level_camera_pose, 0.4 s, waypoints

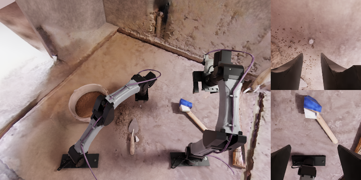R 339 662 438, -1 90 44, 100 0 1, 87. L 33 899 516, 0 96 28, 100 -1 0, 32. Camera 965, 0 83 56, 100 1 0
R585666360499590544600500501087 L508725379500596528600499500032

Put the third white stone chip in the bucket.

R585665360 L508738379499596529600500501033
